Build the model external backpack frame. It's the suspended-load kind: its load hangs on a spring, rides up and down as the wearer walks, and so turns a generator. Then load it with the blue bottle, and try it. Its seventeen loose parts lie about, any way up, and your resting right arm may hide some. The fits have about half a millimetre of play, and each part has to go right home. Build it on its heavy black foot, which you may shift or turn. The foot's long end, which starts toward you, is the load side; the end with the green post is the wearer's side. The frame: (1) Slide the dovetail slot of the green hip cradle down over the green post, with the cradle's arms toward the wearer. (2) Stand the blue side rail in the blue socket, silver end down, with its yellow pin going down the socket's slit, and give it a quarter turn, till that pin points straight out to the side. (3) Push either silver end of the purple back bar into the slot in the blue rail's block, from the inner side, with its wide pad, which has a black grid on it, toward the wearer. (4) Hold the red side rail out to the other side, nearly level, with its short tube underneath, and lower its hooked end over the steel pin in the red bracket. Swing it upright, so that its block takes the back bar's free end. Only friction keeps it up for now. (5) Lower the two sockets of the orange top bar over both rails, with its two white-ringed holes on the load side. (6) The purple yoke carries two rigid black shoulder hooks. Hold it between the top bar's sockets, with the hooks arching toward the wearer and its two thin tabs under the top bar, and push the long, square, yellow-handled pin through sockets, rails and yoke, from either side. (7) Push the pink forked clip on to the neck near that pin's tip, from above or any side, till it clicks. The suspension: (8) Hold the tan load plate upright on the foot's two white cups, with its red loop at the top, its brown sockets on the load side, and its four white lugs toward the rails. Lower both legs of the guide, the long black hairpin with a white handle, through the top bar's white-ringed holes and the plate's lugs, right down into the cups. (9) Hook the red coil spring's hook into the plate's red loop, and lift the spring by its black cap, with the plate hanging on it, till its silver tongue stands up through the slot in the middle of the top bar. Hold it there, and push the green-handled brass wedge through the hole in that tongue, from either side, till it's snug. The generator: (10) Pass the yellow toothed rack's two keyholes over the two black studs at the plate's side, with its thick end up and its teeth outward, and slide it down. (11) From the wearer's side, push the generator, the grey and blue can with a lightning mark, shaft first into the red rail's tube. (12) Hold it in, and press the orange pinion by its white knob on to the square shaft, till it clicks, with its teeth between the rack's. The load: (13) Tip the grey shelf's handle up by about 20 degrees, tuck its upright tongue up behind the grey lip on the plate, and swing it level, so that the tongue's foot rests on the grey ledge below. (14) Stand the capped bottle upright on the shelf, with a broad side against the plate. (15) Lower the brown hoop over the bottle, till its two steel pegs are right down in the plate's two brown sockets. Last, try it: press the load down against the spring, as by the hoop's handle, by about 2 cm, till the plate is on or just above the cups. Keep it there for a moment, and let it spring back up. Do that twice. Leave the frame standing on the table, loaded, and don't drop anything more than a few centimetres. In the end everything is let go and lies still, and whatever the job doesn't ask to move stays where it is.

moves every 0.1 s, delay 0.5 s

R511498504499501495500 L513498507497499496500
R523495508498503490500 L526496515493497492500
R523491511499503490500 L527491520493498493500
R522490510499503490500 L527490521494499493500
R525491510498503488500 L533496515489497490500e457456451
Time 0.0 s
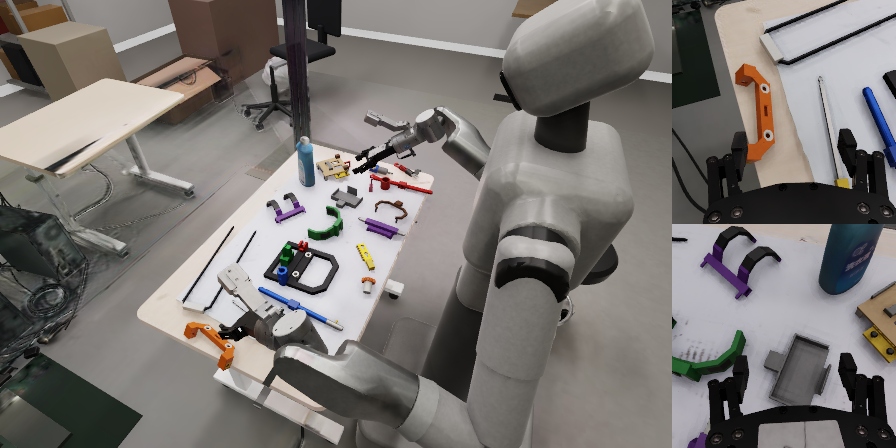C544 R515672497419558512516502599071e631660449 L448671356440558555566497575070e557658293

R526494512499504487500e544428567 L539499517488497488500e453457462
R533497512498504483500e540418565 L547500518485497486500e450466480
R538498513498505481500e533415558 L552501518483497484500e446468491
R539497513498505481500e524421547 L552501516483497484500e443466495
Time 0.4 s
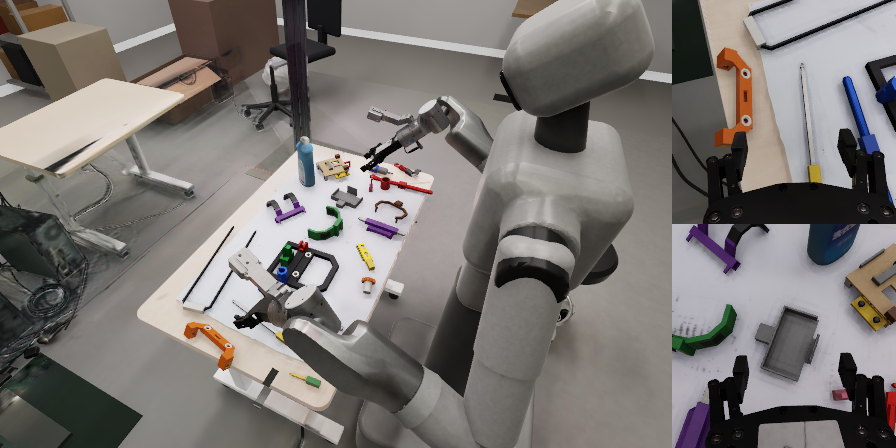C544 R523671499428568512519503598071e634656456 L455669361443566550563495578070e554657292

R530498511499503485500e514439532 L544502509484498487500e450466495
R522498510501502488500e506459520 L538502504485499489500e448452490
R516499508501502492500 L528500503488499493500e451445489
R512498506500501494500 L512496502492500498500
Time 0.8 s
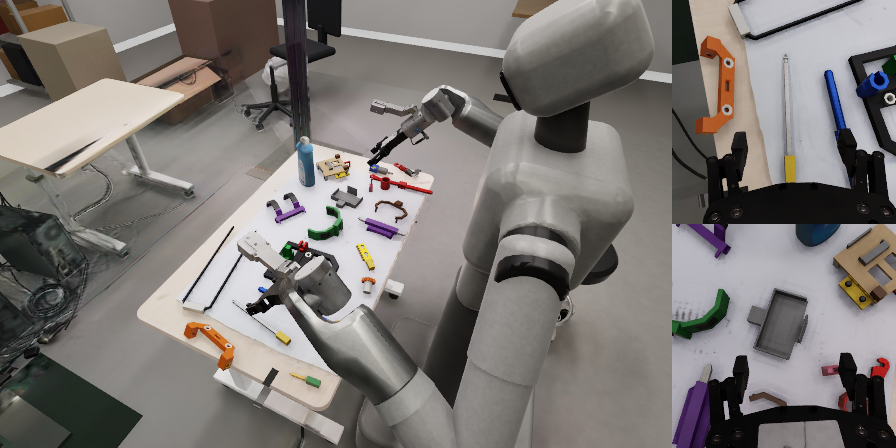C544 R529668502434575512523504597071e643641471 L462667367447572545560494580070e543648283

R510498505499501496500e503478507 L507496504496500499500
R509498505500501496500 L506497504498499499500
R508500504500501496500 L506497503498500499500e484475501
R506499503 L505497503498500499500e485476502
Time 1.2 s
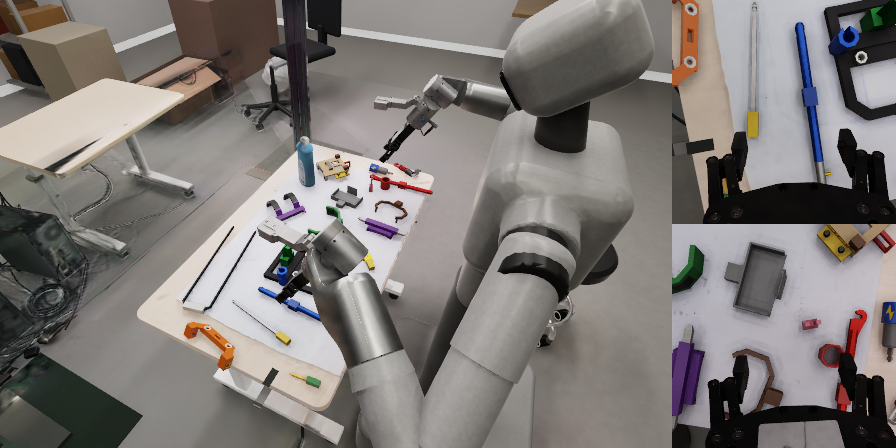C544 R539667505449585513527502596071e649621483 L476668373459585532556496583070e527636281

R505499503500501498500e502482504 L503497503498500499500
R506499503500501497500e501479505 L504497504498500499500
R507500504501500496500 L505498504499499499500e488482505
R504501502 L502498502
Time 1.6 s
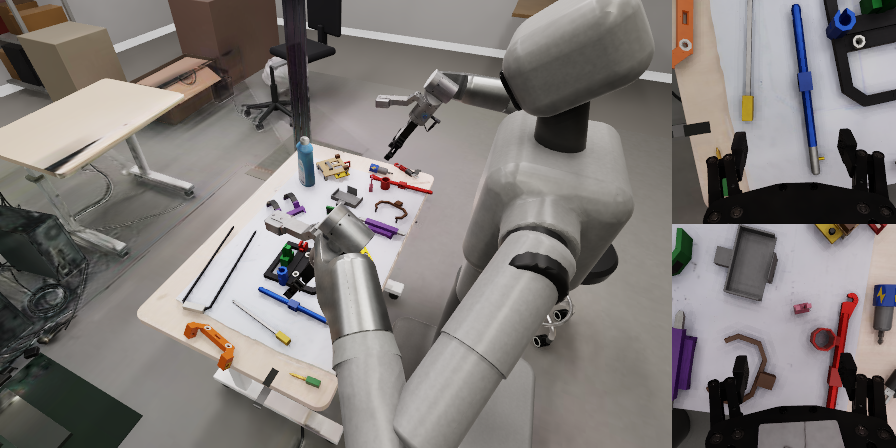C544 R543666507454588513529501596071e650614485 L480667374461588527555499583070e517623280

hold
hold
hold
hold
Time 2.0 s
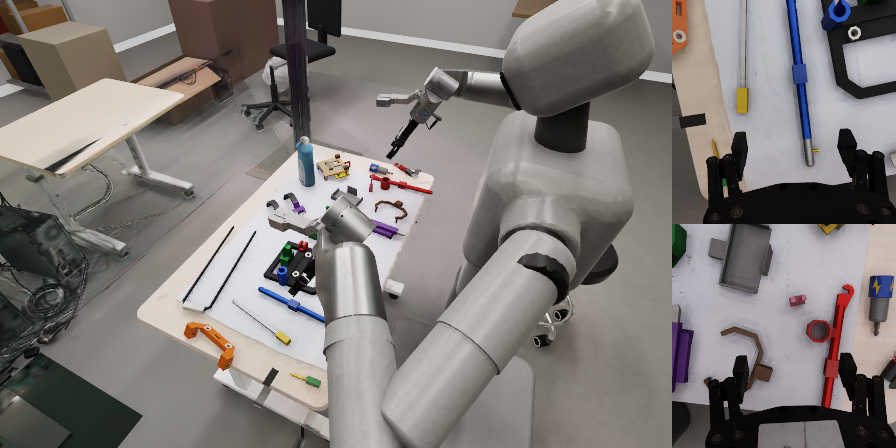C544 R545666507457589513529500596071e650610486 L483666376463590525555499584070e513616281

R492505491501499508500
R484510482502498515500
R484514473501495517500
R485514474502492516500e519506482
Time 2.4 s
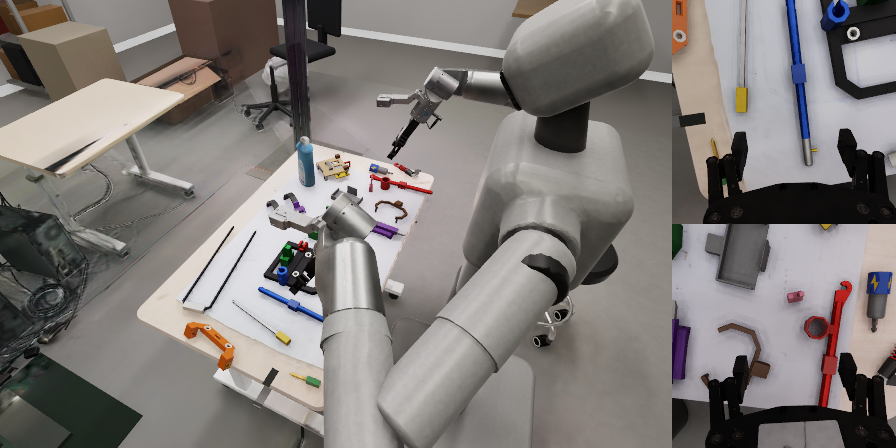C544 R545666508458590513529500596071e651610485 L483666376463590524555500584070e511613281

R487514476502490514495e516498487
R490515478504488512495
R491514480504487511495
R492513481504486510500
R492512485505486509500
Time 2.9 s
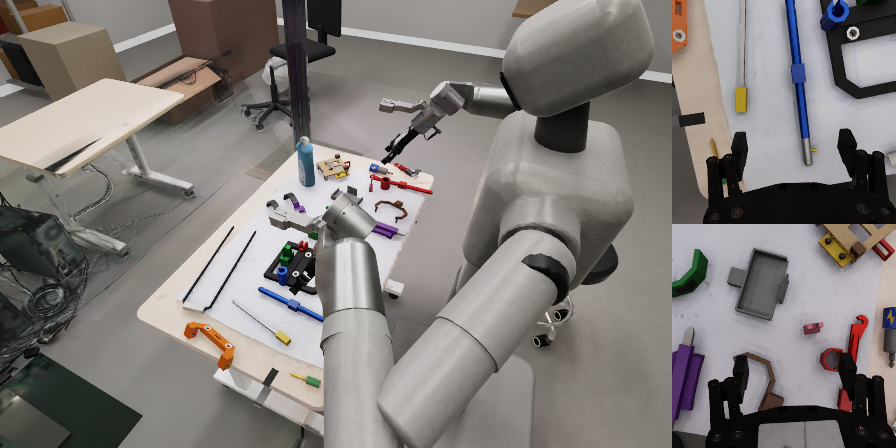C544 R538668502439578514524501597071e656616480 L483666376463590524555500584070e511613281

R492512485505486508500
R493511487506485507500
R493510488506484506500
R492508489507484506500
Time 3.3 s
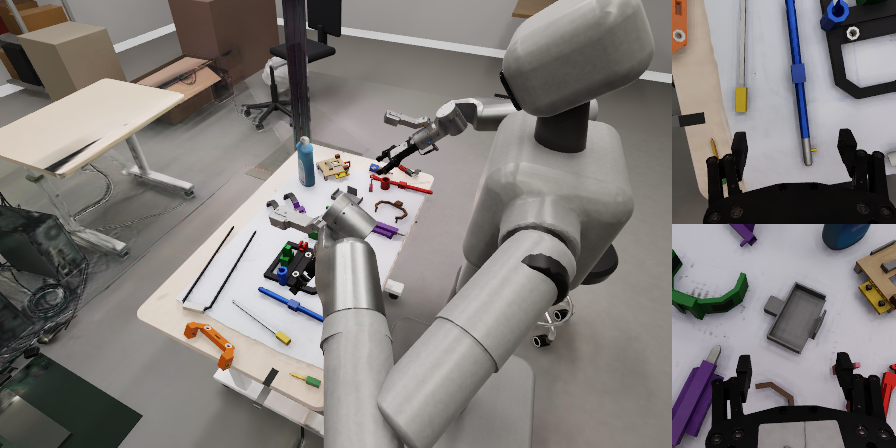C544 R533672494423564506506497600066e660615477 L483666376463590524555500584070e511613281

R492508489508484506500
R492508489508484505500
R492507490508484505500e485503510
R492505491508484505500e487512505
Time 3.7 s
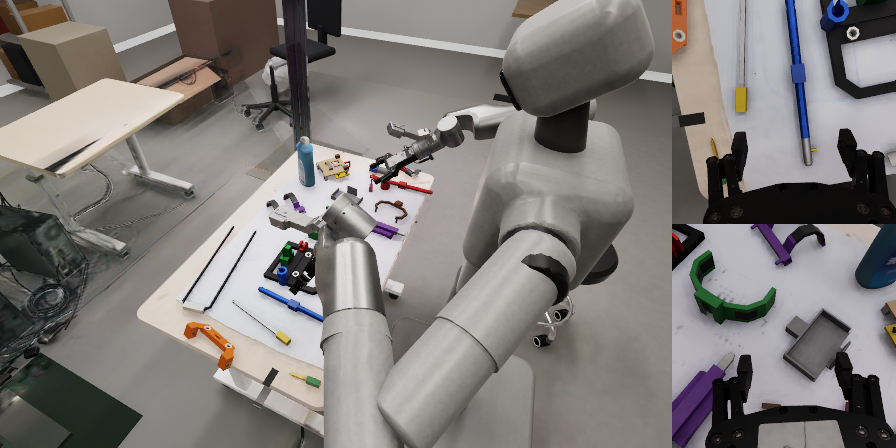C544 R529676488416553494485488598065e658613479 L483666376463590524555500584070e511613281

R491504492508485505500
R490503492509485505500
R490503491509485504500
R490503492509485504500
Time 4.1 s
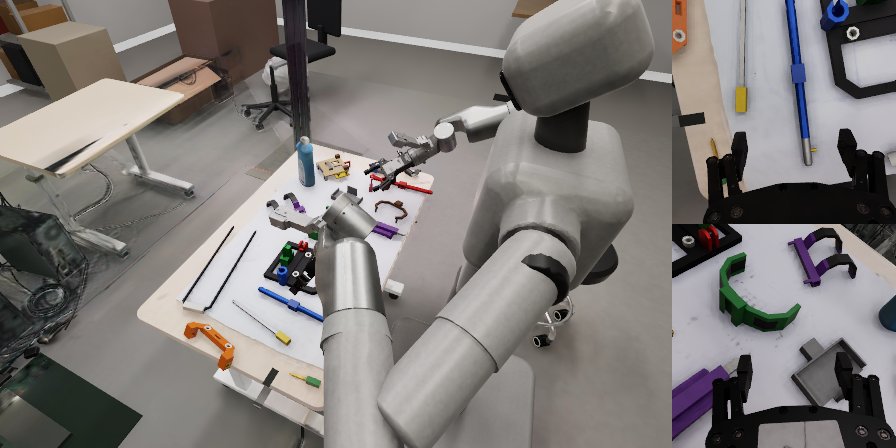C544 R526679483415547479464476590065e652611484 L483666376463590524555500584070e511613281

R490502492509484504500
R490502492509485504500
R490502493510485504500
R491503492510485503500
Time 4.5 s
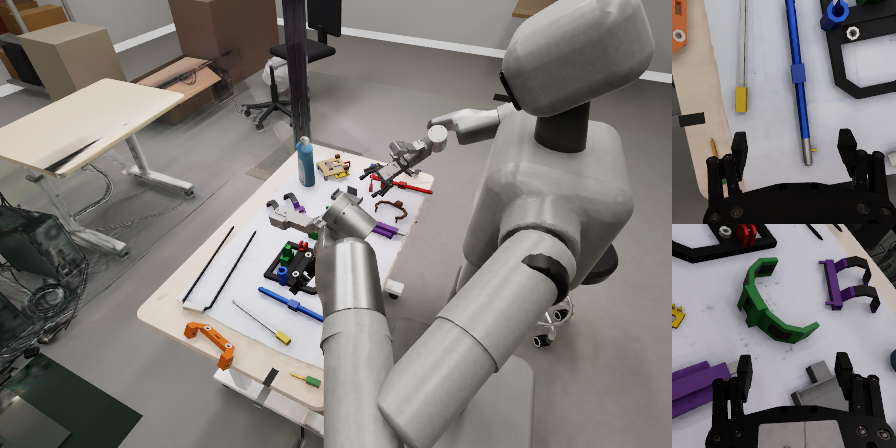C544 R524682479418546465446462575065e647617485 L483666376463590524555500584070e511613281

R490502492510485502500
R490502492511485502500
R490502492511486502500
R491502491511486502500
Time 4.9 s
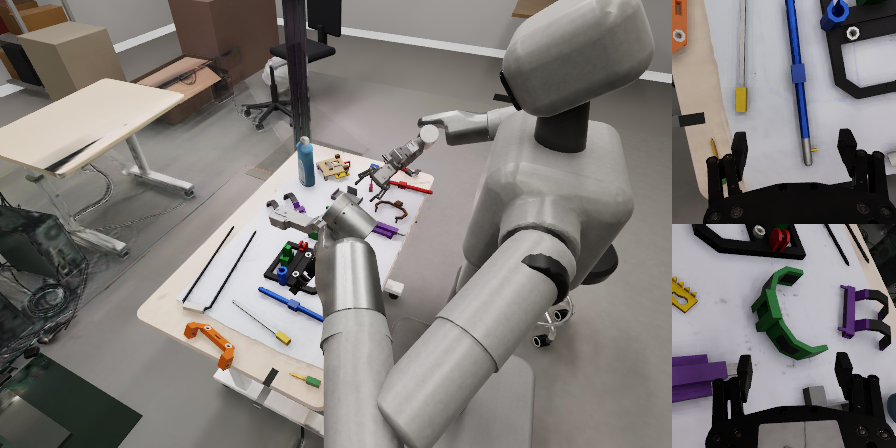C544 R521684475426548454433450555065e641624485 L483666376463590524555500584070e511613281

R492502491511485501500
R492503492512486501500
R491502492512486501500
R492502491512486500500
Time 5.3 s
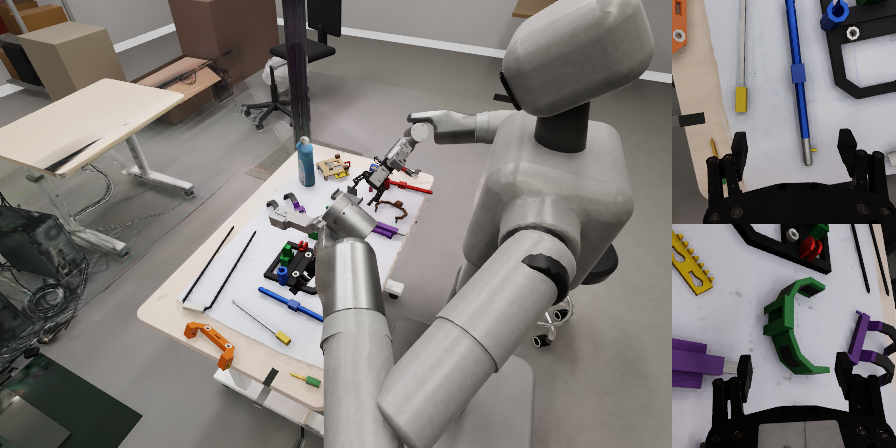C544 R518686472436555446425442530065e634629485 L483666376463590524555500584070e511613281

R491502492513487501500
R492502492513487500500
R493502490513486500500
R492501490514486500500
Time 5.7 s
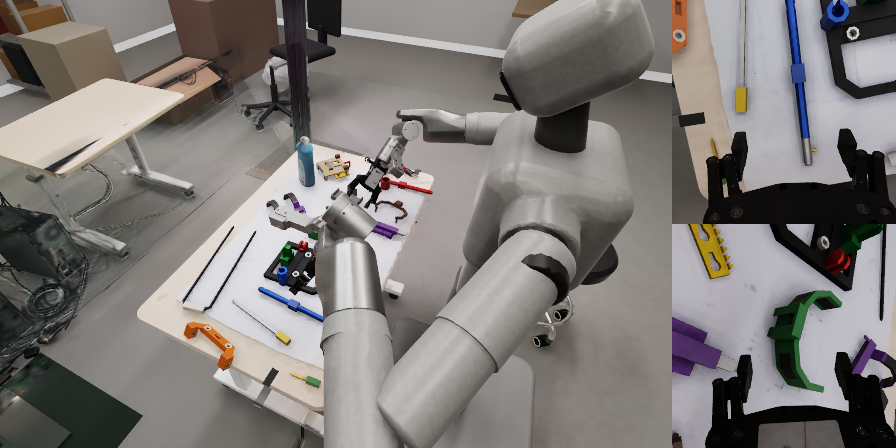C544 R516688469447564445422438504065e627632486 L483666376463590524555500584070e511613281

R492501490514487500500
R492501490514487500500
R493502490514488499500e481493505
R492502490515488499500e481490506
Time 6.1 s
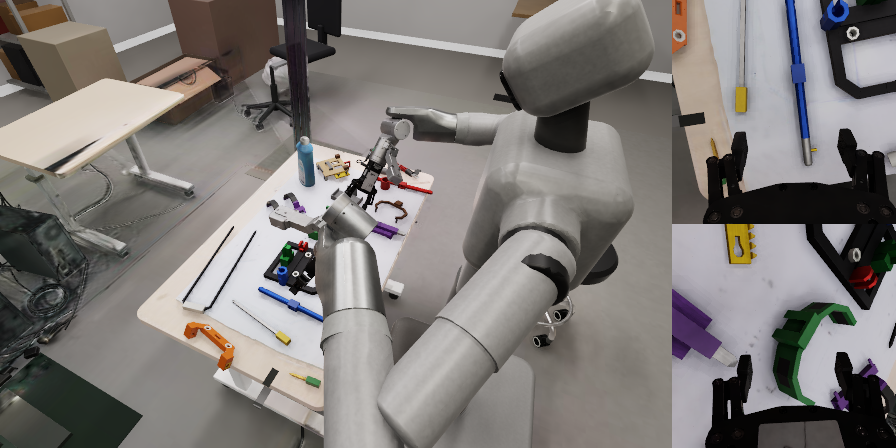C544 R514690467458575449423441477065e619634486 L483666376463590524555500584070e511613281

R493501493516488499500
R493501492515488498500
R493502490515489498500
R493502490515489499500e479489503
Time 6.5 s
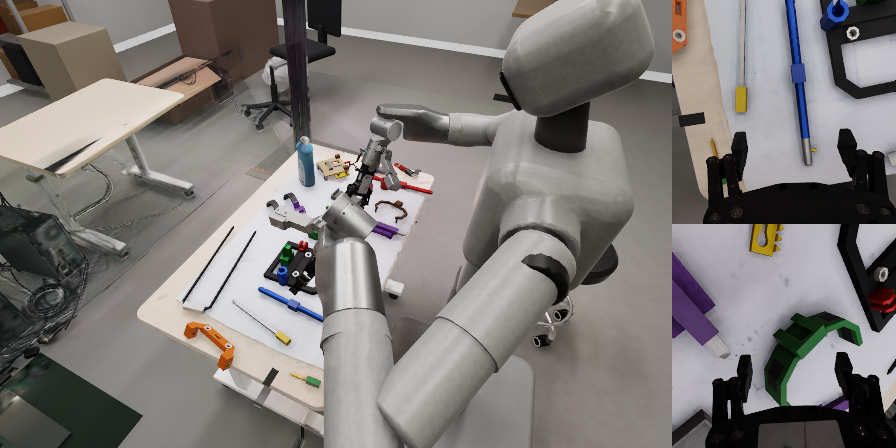C544 R512692464467585459428449452065e612634486 L483666376463590524555500584070e511613281

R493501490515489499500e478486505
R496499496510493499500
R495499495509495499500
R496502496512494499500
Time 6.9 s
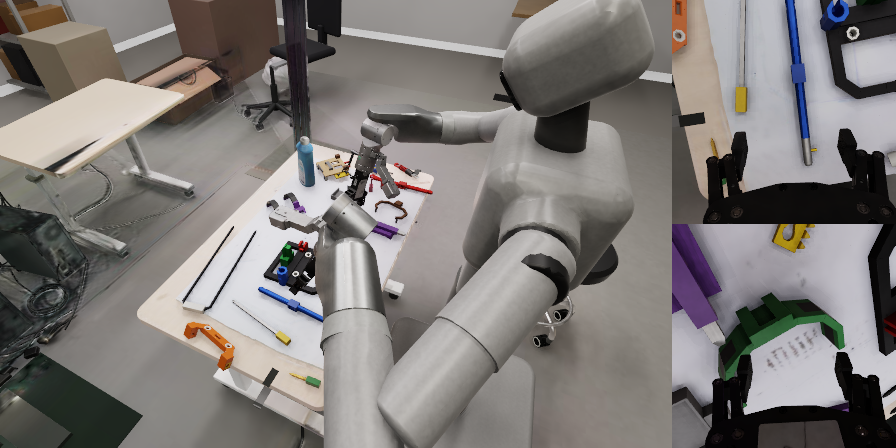C544 R510694462476594475436465431065e605632487 L483666376463590524555500584070e511613281

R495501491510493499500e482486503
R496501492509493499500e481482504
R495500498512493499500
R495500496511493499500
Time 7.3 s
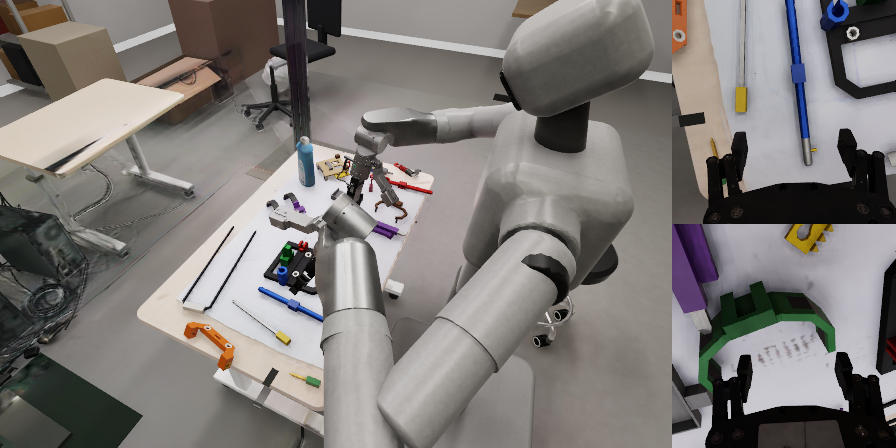C544 R508695460480597489444480419065e598629488 L483666376463590524555500584070e511613281

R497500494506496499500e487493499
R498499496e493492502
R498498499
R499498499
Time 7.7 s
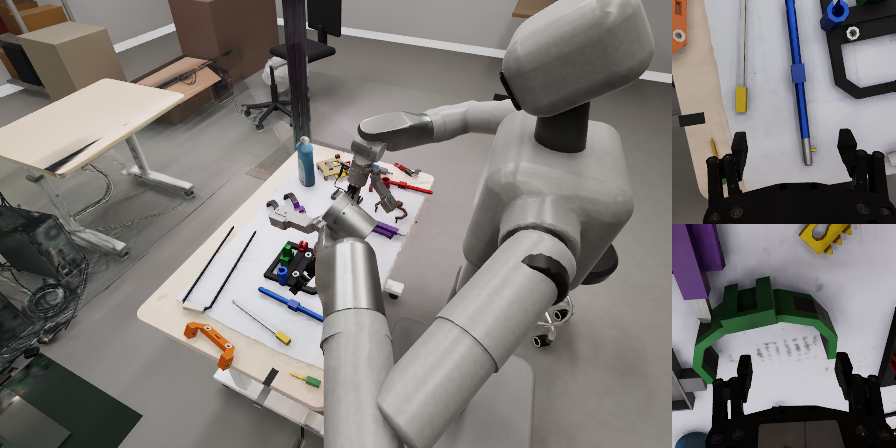C544 R507696459482598503451494413065e592625488 L483666376463590524555500584070e511613281

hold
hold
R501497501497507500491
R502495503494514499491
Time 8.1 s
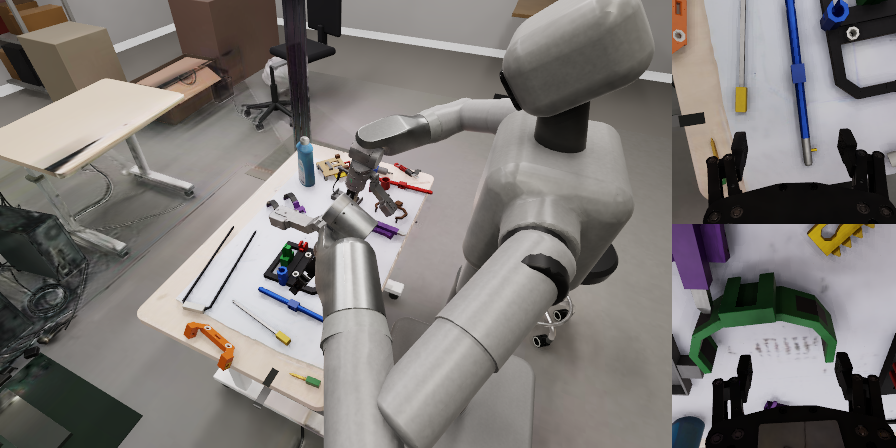C544 R506696458483598510455501411065e588624487 L483666376463590524555500584070e511613281

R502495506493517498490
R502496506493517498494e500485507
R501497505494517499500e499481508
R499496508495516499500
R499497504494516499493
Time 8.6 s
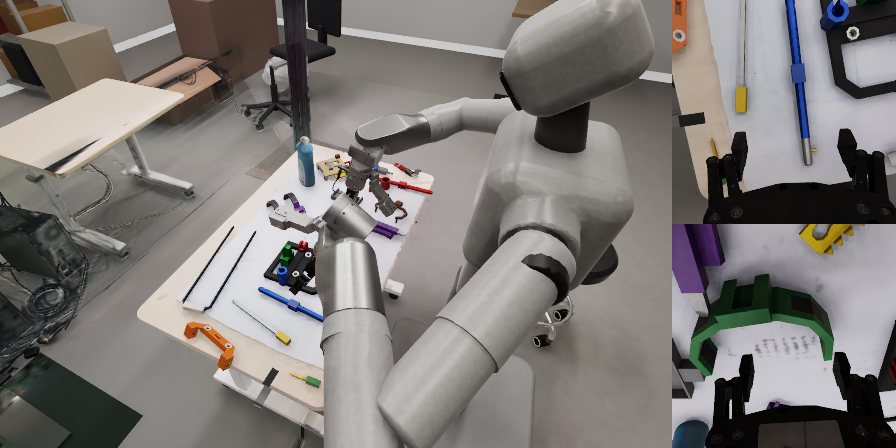C544 R507695457484598507449498414060e588623488 L483666376463590524555500584070e511613281

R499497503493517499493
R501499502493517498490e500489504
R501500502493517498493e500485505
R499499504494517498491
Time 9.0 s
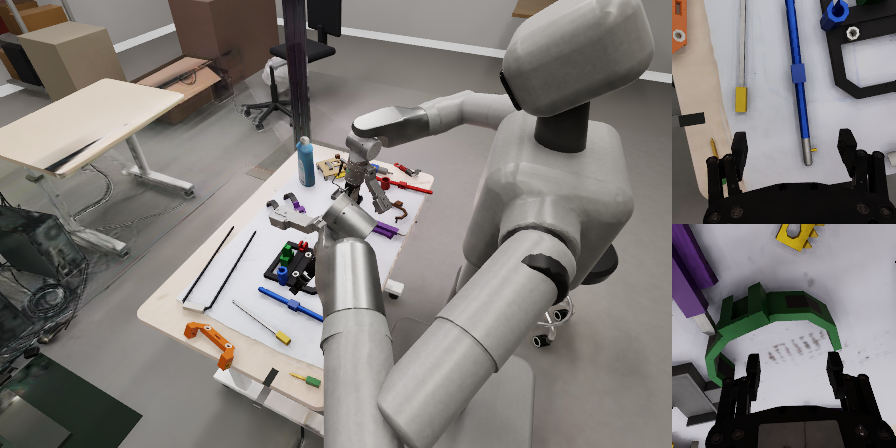C544 R508694458487599500429491430052e588619490 L483666376463590524555500584070e511613281

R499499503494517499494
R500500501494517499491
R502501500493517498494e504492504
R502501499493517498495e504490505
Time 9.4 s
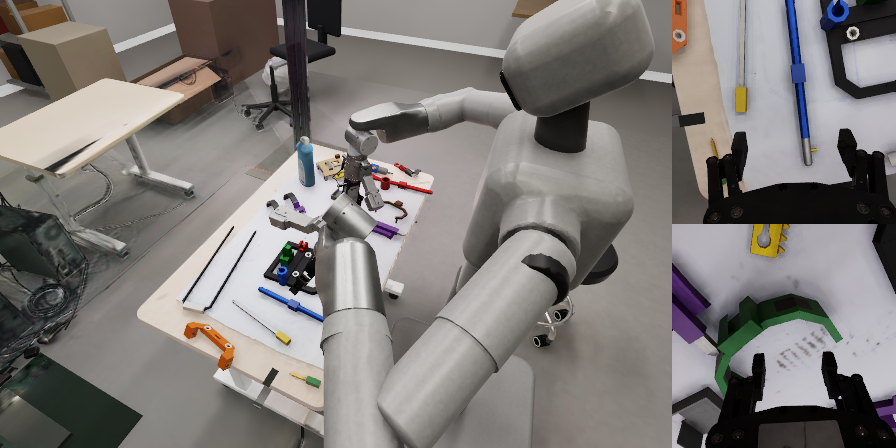C544 R508693458489599492414486451043e589618490 L483666376463590524555500584070e511613281

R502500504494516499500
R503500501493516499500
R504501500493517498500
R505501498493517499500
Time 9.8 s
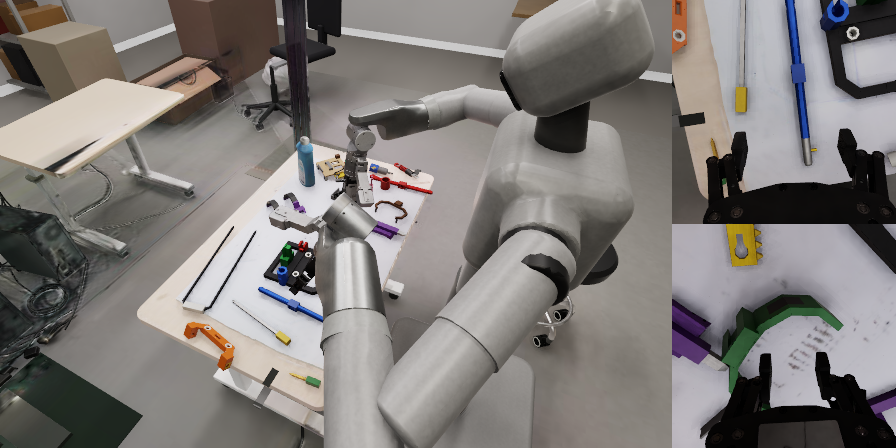C544 R507693458488598485404485475033e590616492 L483666376463590524555500584070e511613281

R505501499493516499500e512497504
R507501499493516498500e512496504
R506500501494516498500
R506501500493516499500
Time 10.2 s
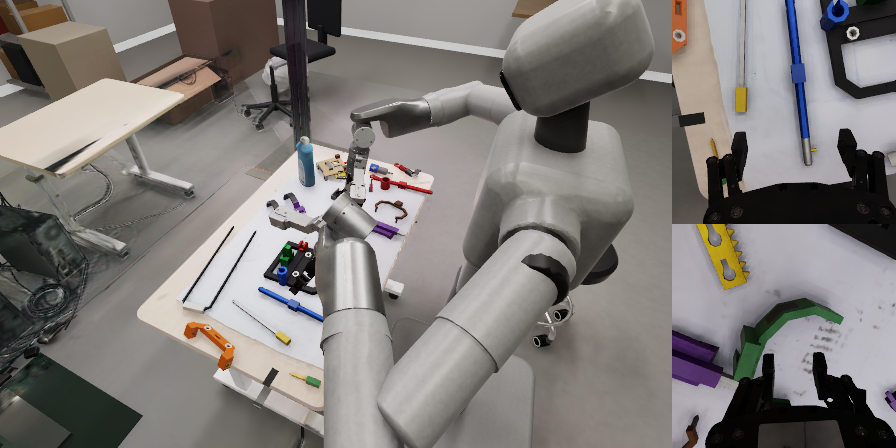C544 R508693458486597478401486501030e593614493 L483666376463590524555500584070e511613281

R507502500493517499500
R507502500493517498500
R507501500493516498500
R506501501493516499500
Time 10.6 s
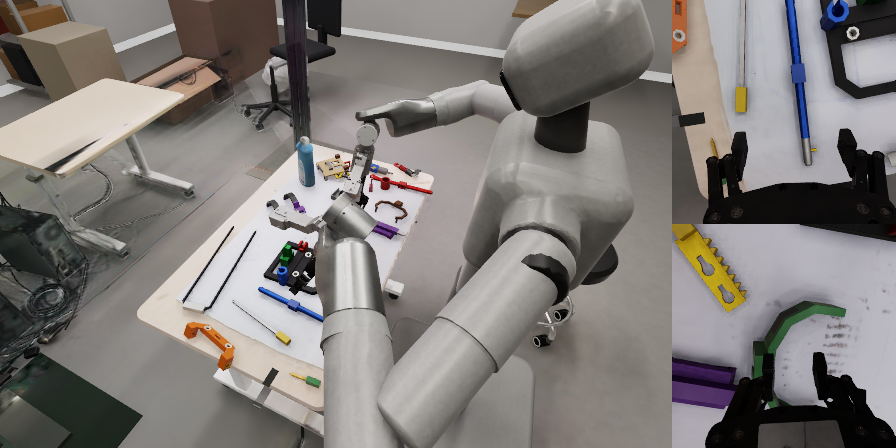C544 R510693458482594472404490527030e598614494 L483666376463590524555500584070e511613281

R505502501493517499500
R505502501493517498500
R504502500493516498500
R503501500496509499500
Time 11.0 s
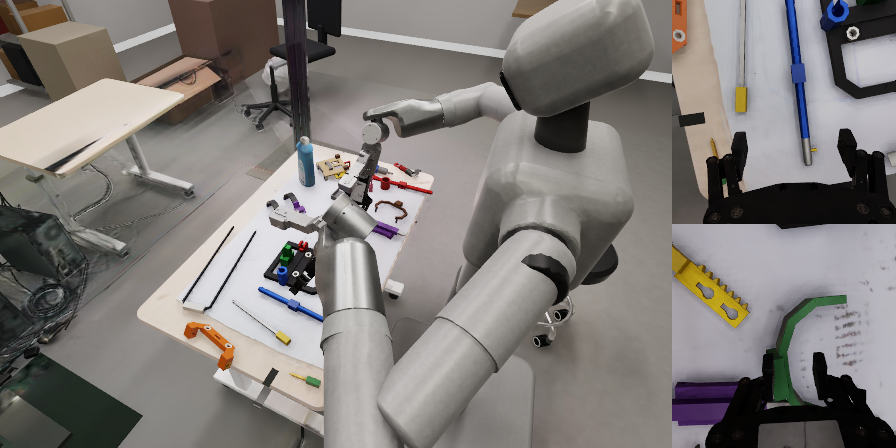C544 R512693458476592468414496550030e604616495 L483666376463590524555500584070e511613281

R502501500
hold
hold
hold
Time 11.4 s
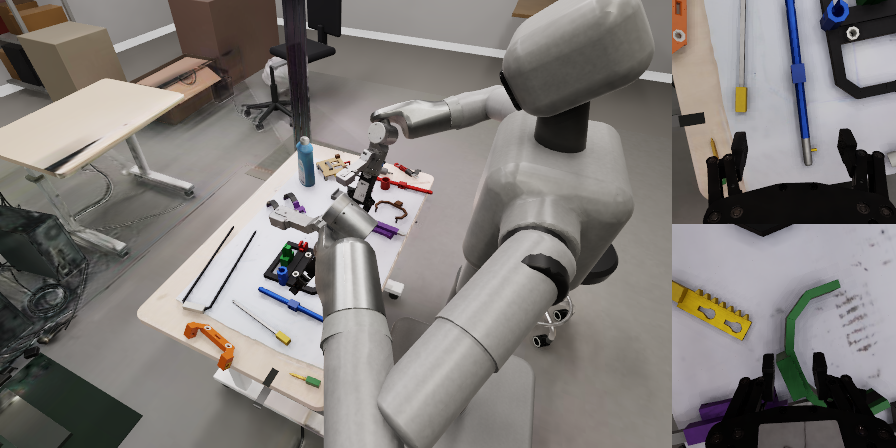C544 R514694458470589465429503570030e610618494 L483666376463590524555500584070e511613281

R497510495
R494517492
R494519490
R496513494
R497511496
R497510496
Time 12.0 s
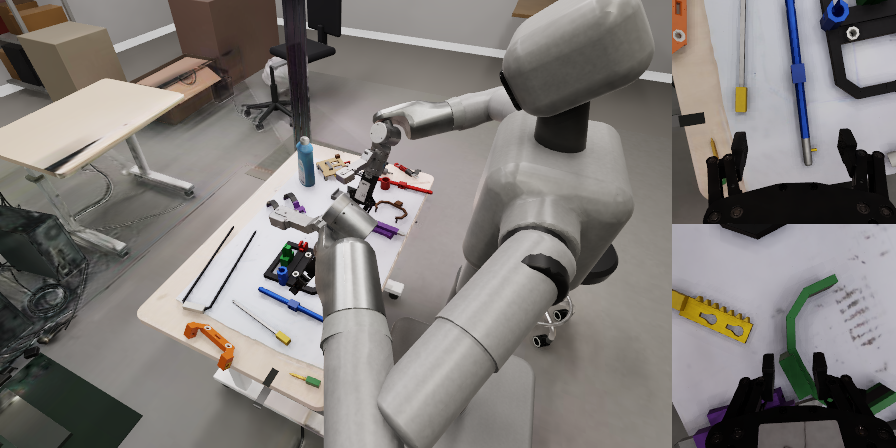C544 R514694458468588465433505574030e611619494 L483666376463590524555500584070e511613281

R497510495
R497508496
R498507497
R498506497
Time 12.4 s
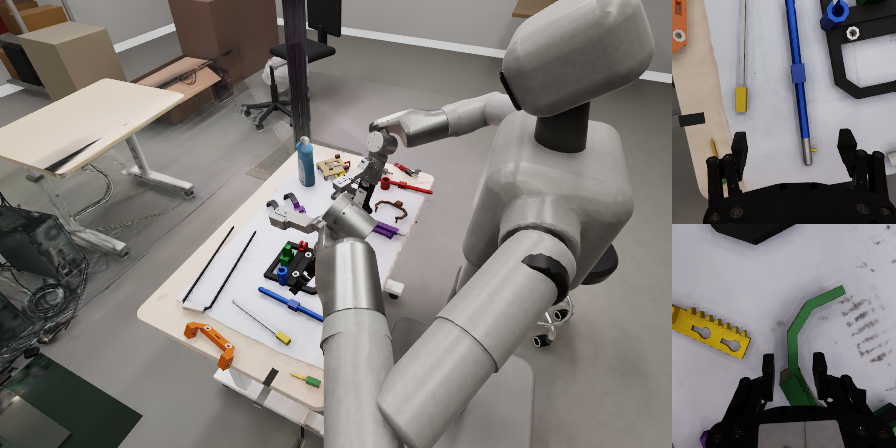C544 R512700456468588464433505574030e608622493 L483666376463590524555500584070e511613281

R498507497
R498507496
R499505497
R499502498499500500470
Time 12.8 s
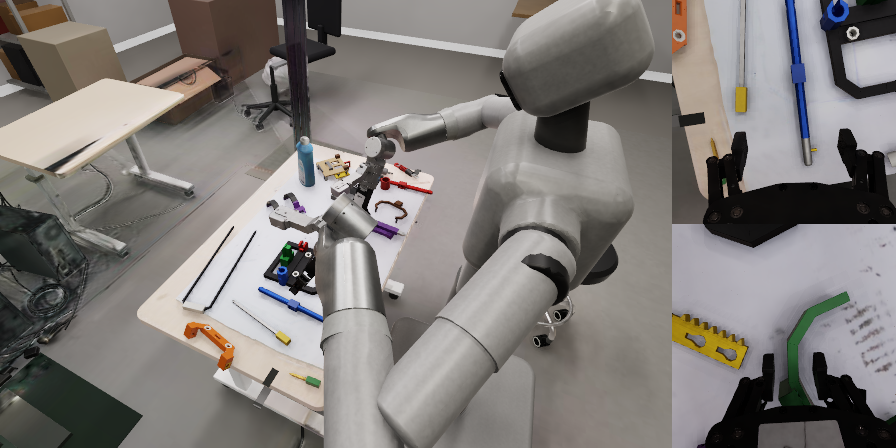C544 R511703454468588464433505574030e607624492 L483666376463590524555500584070e511613281

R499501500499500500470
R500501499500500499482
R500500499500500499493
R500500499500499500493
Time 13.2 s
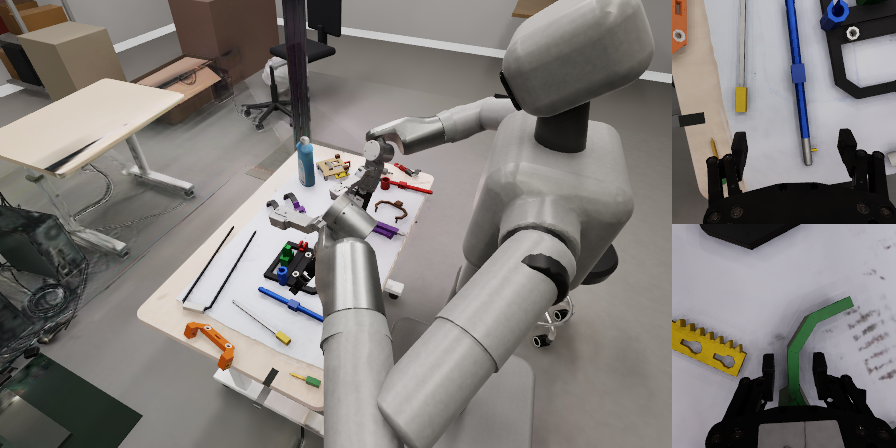C544 R510706453468588464433506574030e606625491 L483666376463590524555500584070e511613281

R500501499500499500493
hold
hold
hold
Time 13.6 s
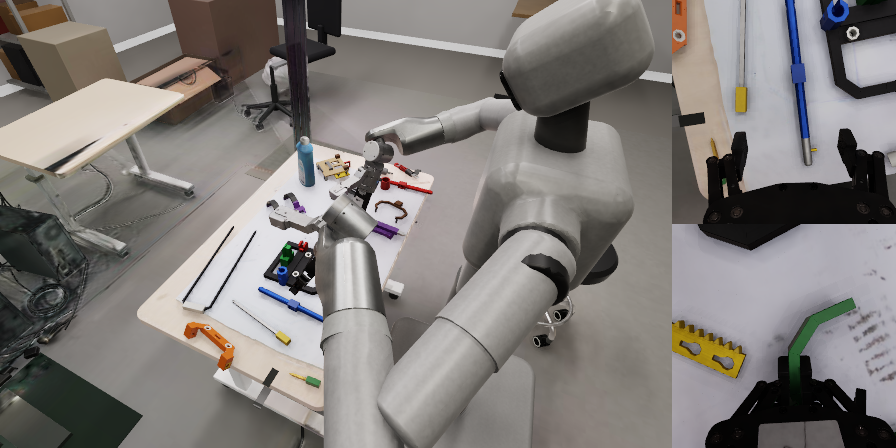C544 R510706453469588464433506574008e605625491 L483666376463590524555500584070e511613281

hold
R500485499 L497505508498503506500
R500470499 L494510515497507513500
R497474501 L502510513498506508500
R488479495 L504510511498505506500e492497509
R482479486 L497508513498505510500e490496511
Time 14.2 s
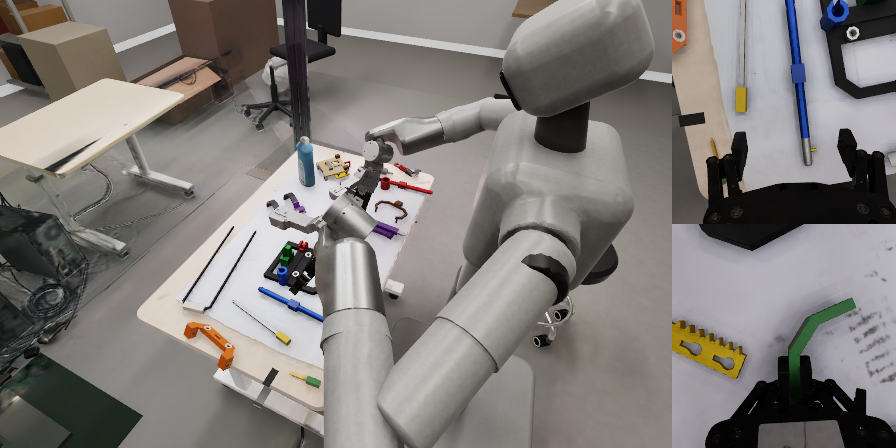C544 R510706453469588464432506573008e605625491 L483666376463590524555500584070e511614282

R477475480 L498508514497506510500
R474478480 L499509513497506509500
R471482480500500502493 L497510513497506510500
R468483480 L498512512497506509500
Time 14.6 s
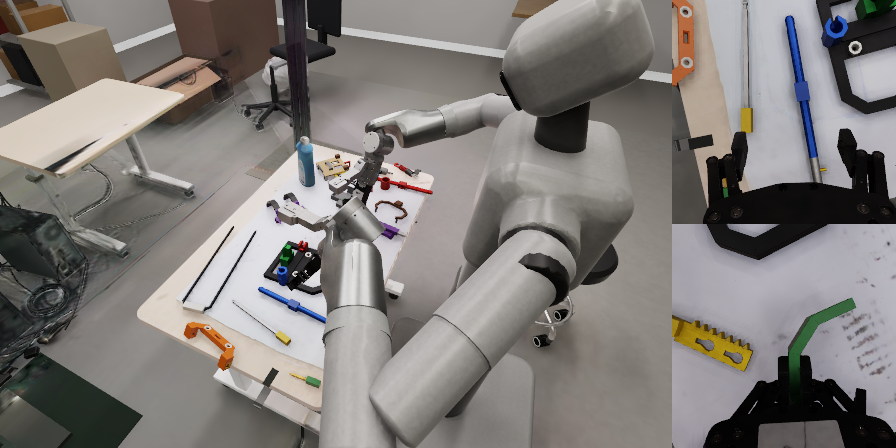C544 R510698453470588464433506574008e605623492 L481668380453585524559510580070e510617285

R478488487 L501509508498504505500e494499509
R478488487500501502493 L501508508498504506500e494498510
R473488485 L496506511498505510500
R468485480 L498510513497505509500
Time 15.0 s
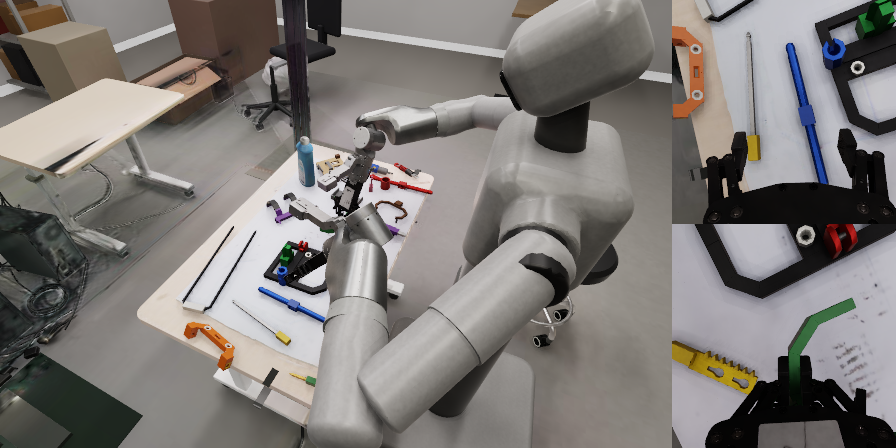C544 R501691446469588464433506574008e597623491 L478670385441577526562522575070e507617290

R478489487 L500509508498503505500
R478491488500500502493 L499508509498504506500
R472492486 L497508511498505509500
R467490481501501502493 L499511512497506509500
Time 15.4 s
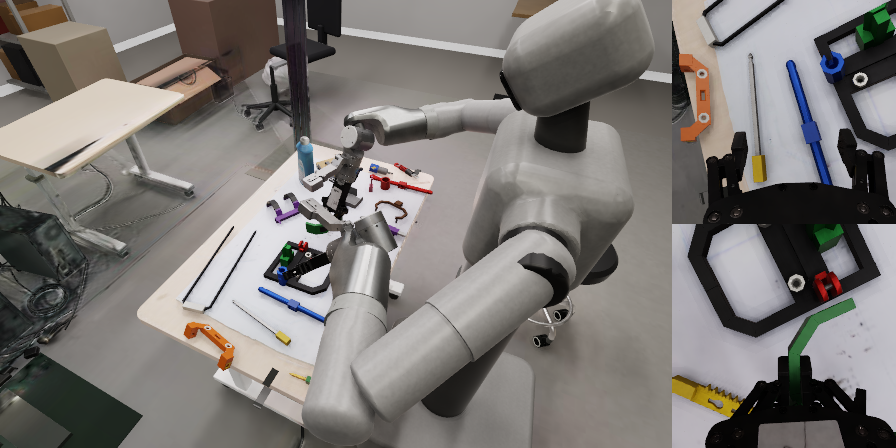C544 R492687440468588465433505574008e588624487 L477673389434570528564532570070e505618293

R478492487 L501510508498504505500
R478495487e480493488 L499509508498503506500
R471498487e475492484 L497508511498504509500
R466497482501500502493 L498511513497505510500
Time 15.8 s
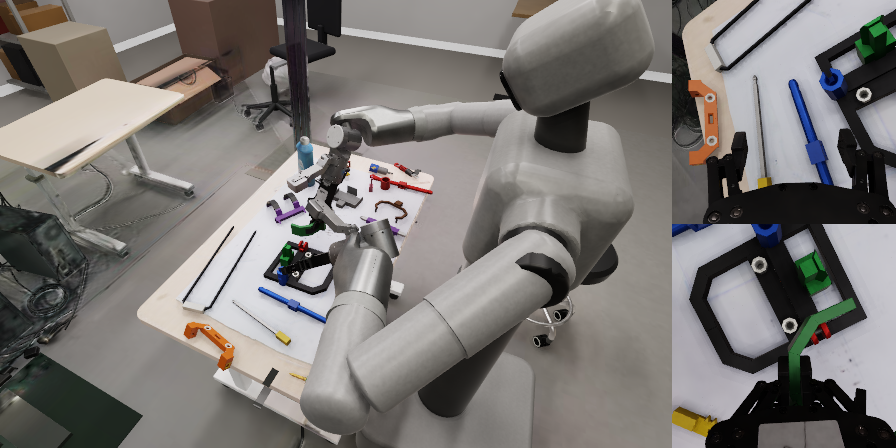C544 R482683434467588465433504575008e579624483 L475675393428562530563542566070e504621297

R477498487 L500509508498504506500e505513505
R480501488 L500508508498504505500e507515503
R478504488500501501493 L498508508498503506500
R478503485 L498508508498503506500
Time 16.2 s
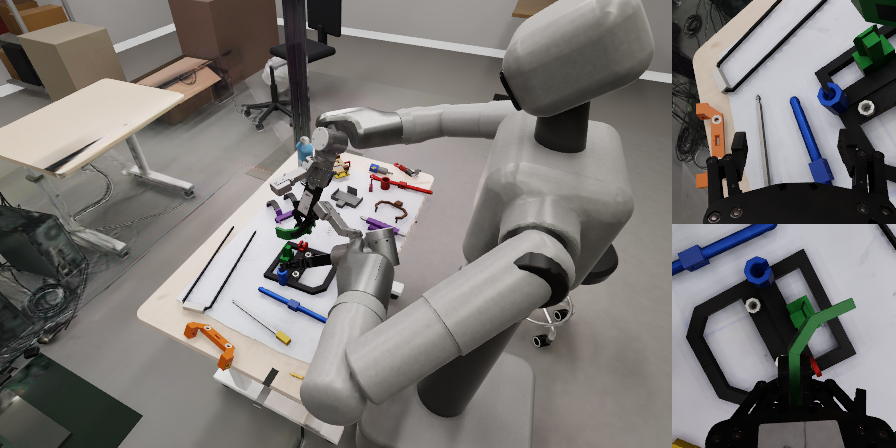C544 R472682429465587466434503575008e569623477 L474678397423555533561551561070e504624301

R482502488501501501493 L500507507498503505500
R485501491 L500506506499502504500e507512502
R490501493 L500504505499502503500e509514499
R495500498 L500506504499502503500
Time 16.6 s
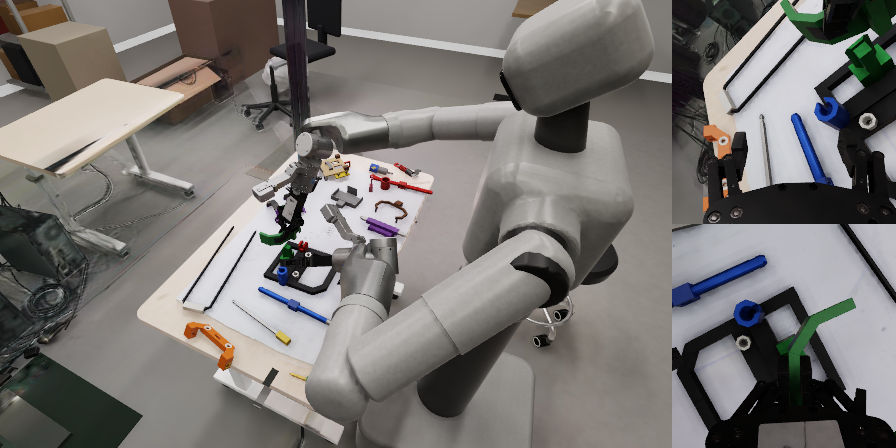C544 R462682423464587467435502576008e561621469 L473680401419547536559559555070e505628303

R498499500 L498505506499502505500
R499498500e499494503 L499506507498502505500
R499498499e499494504 L500506506498503504500e508512501
R499498503 L500505506499503504500e510514499
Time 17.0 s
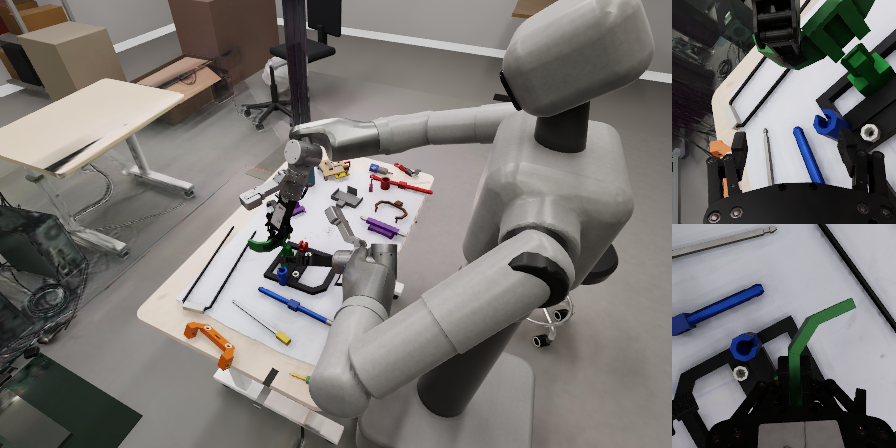C544 R455684419463587468435501576008e555621462 L472682403417541538556564552070e506631306

R499498502 L499508503499501504500
R499498502 L499506504499501504500
R499498501 L501503503
L501502501e504505498
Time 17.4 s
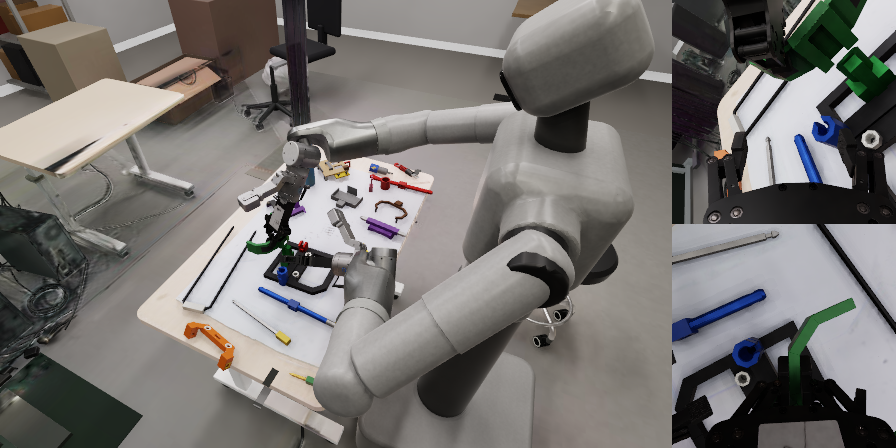C544 R455684418463587467435501576008e554620461 L471683406416536541553569549070e508634307

Le504504498
hold
hold
hold
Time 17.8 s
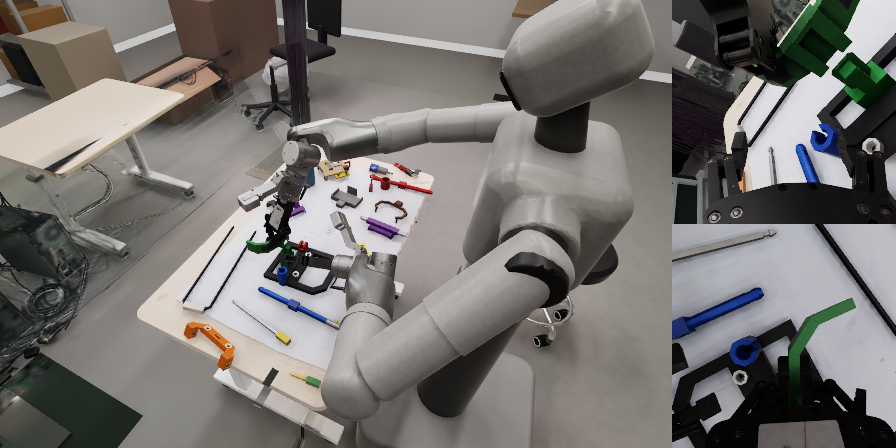C544 R455684418463587468435501576008e554619462 L470685407415532542550573547070e510637307

hold
hold
hold
hold
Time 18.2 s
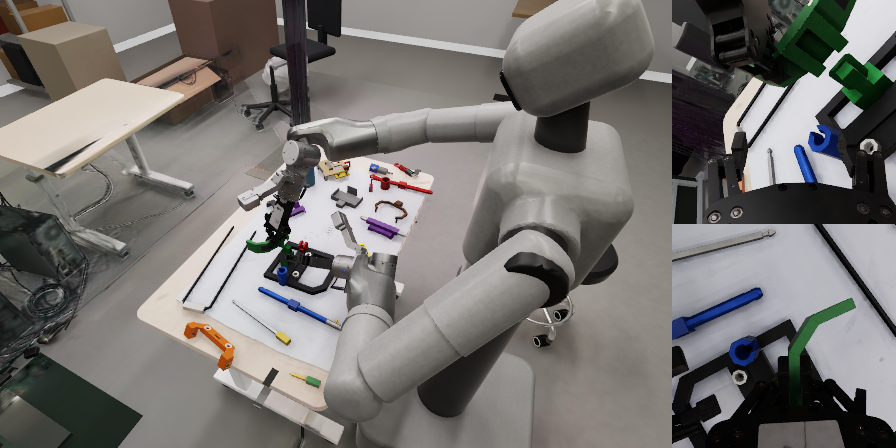C544 R454684418463587468435501576008e554619462 L471685408415531542550573547070e511638307

R500503500
R500506500
R501507500
R501505499
R501503499
R501502499
R501502499
R501502499
R501502499
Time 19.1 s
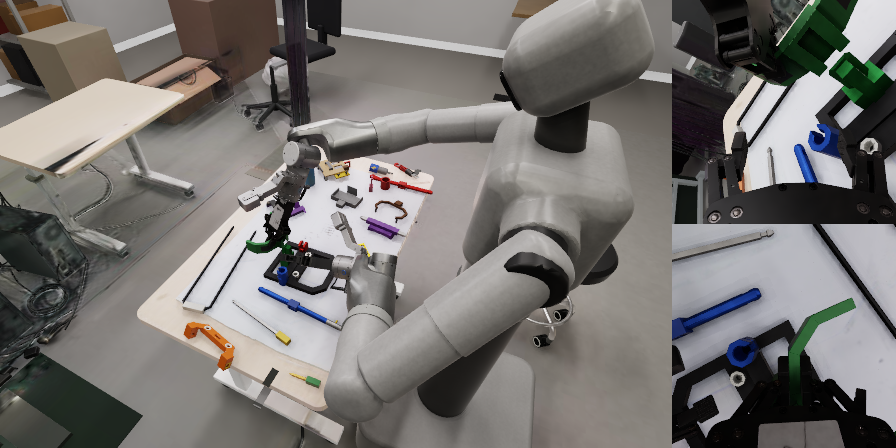C544 R454684419462587468435500576008e555619462 L471685407415531542550573547070e511638307

R501502499
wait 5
R500502500
R500504500
R500505500
R500504500
R499504501
R499505501
R500503501
hold
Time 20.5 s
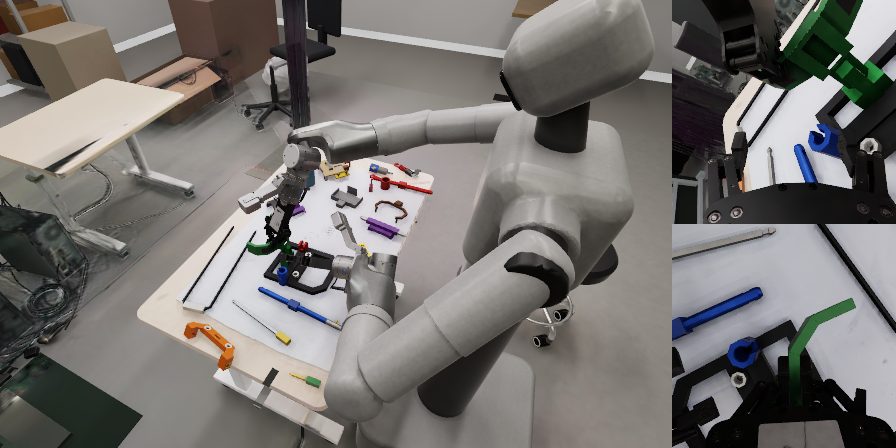C544 R455686418463587468435501576008e555620461 L471685408415531542550573547070e511638307

hold
hold
R500507500
R500513500
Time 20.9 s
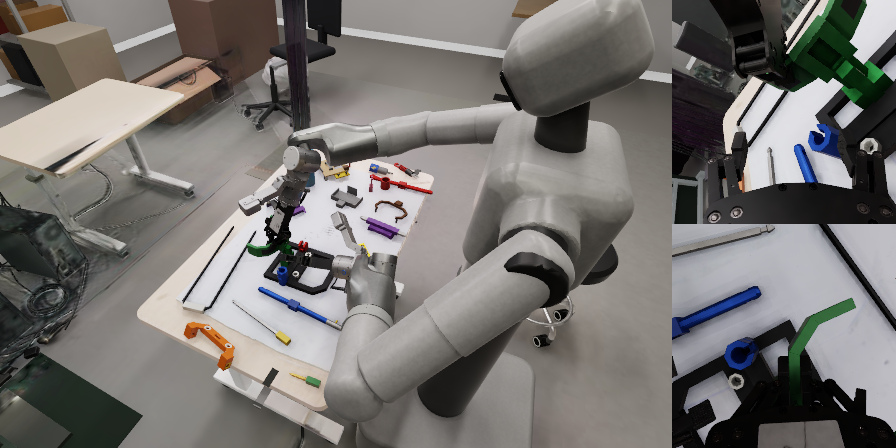C544 R454688418463587468435501576008e554621461 L471685408415531542550573547070e511638307

R500513500
R500510500
R500508500
R500508500
R500507500
